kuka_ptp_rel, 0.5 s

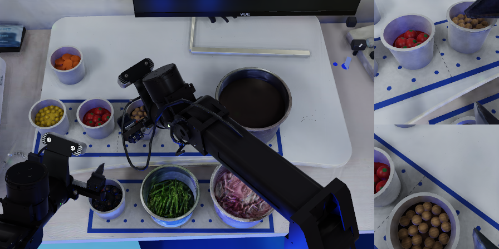R joints 38 126 113 -30 0 -1, 478 69 97, 55 44 -71, 62 -79 -1, 87. L joints -14 71 34 9 3 4, 367 196 79, 81 -29 -51, -33 -94 0, 87. Camera -2 -2 857, 50 -2 -86, -2 -100 1

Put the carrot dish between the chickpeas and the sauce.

R: PTP_REL {A1 -1.31, A2 -15.59, A3 -18.41, A4 3.26, A5 1.99, A6 2.23}
R: GRIP(87.8)
L: PTP_REL {A1 4.95, A2 12.73, A3 16.91, A4 -6.85, A5 1.44, A6 0.99}
L: GRIP(87.8)
